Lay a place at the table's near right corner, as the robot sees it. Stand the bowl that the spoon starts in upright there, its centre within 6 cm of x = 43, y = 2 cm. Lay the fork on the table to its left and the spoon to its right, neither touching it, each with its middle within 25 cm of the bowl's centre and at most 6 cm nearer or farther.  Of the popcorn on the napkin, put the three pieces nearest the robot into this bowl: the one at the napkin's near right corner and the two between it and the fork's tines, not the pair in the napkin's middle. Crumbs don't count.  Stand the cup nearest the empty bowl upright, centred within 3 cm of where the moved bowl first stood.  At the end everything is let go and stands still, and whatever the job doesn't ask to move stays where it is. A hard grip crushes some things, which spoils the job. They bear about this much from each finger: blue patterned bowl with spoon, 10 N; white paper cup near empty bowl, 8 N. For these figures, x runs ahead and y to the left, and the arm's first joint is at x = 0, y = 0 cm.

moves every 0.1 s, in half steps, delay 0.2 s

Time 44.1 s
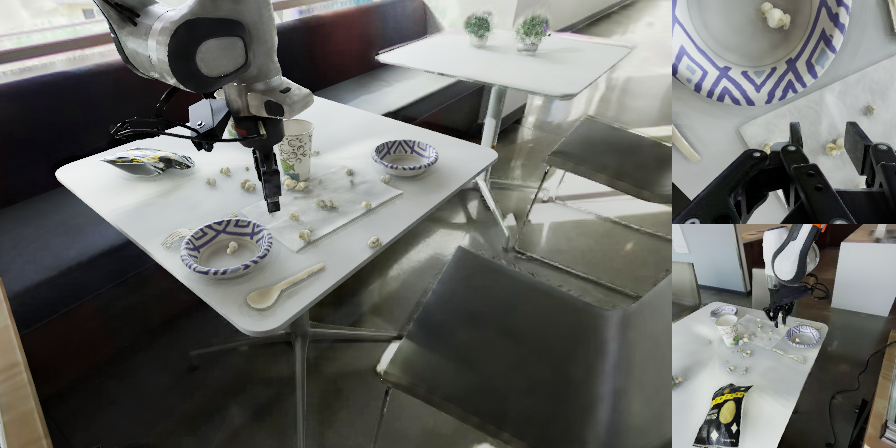C534 R470600416504600501492499600037e407456356

R535506548498598509500
R524500539498596509500
R516494531500594508500
R504494522500564508500
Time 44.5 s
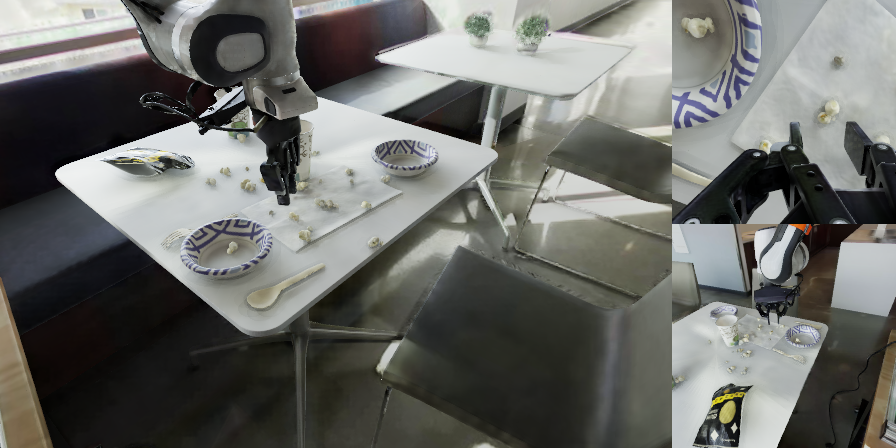C534 R476600421504600500535499594037e408458360

R496496514500538508500
R492498509500518508500
R491500505498510509500
R491500505498506509500
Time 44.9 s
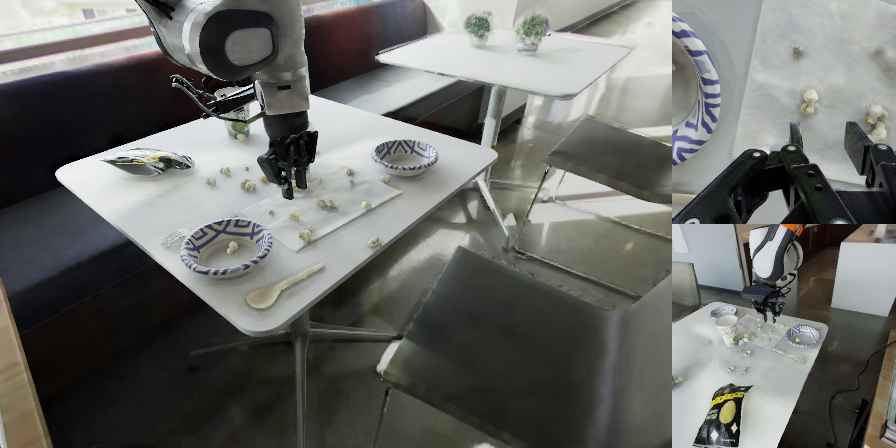C534 R478599423504600500558498581037e407460363

R489500505498504509500
R492500507500502508500
R495500506
hold
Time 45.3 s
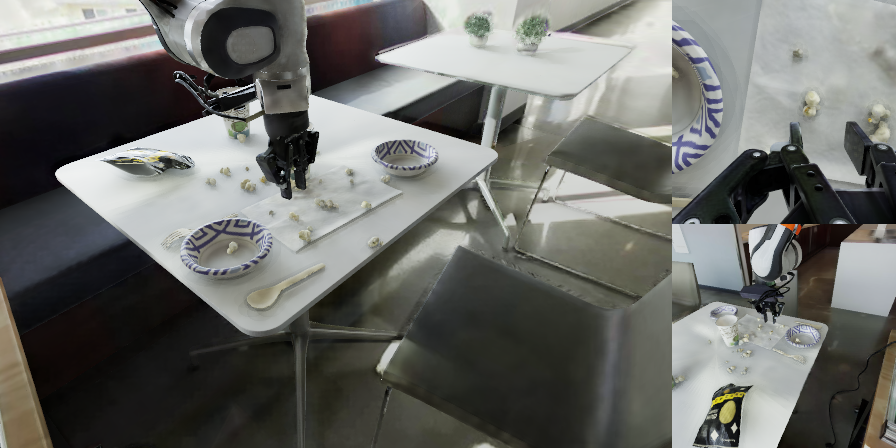C534 R477599423501600499560500580037e407460363

hold
hold
hold
hold
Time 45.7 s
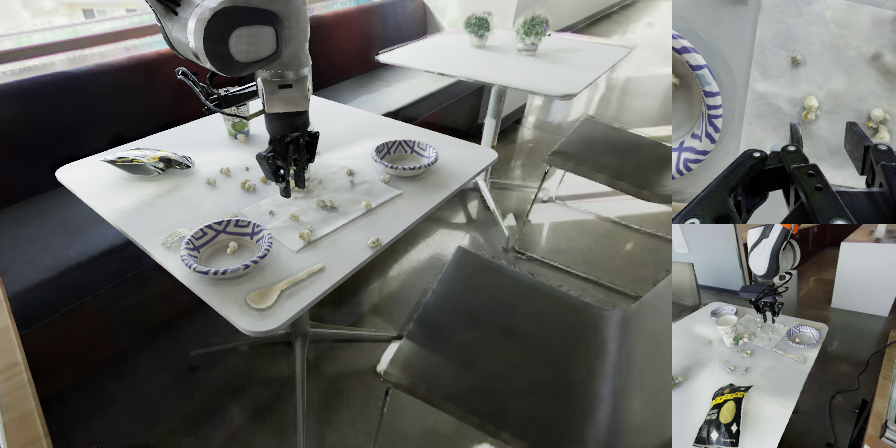C534 R476599424500600499560501580037e407461364

hold
R506522506500508500500
R513546515500516500500
R513568515499518498500
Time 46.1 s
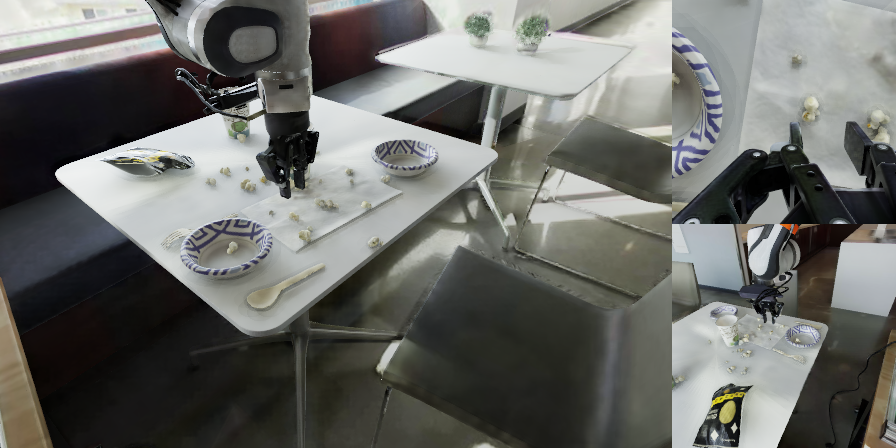C534 R476600424500600500560501580037e408462364

R512582513499516498500
R503572503501512496500
R493556496503510495500
R491530498503508495500
